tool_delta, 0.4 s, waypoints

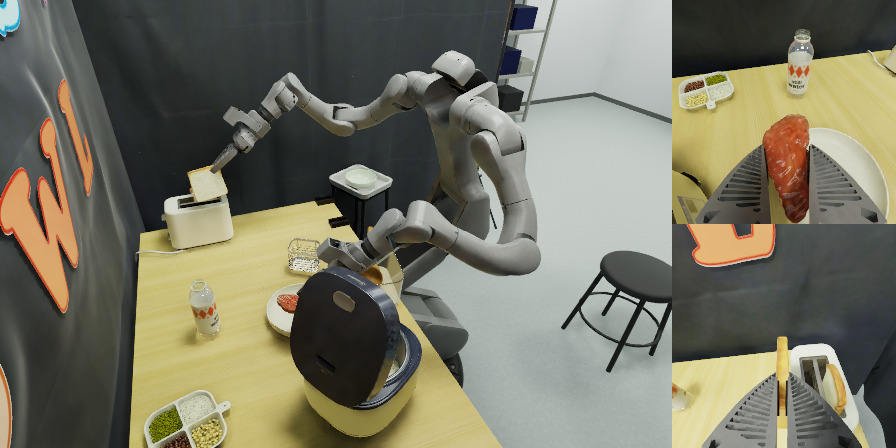R -413 640 1269, -70 63 -34, -33 15 93, 9. L -91 810 812, -71 70 -4, -8 -2 100, 56. Camera 953, 0 56 83, 100 0 0

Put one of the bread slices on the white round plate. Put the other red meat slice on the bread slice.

R480443490510485515499 L506463484495500508461
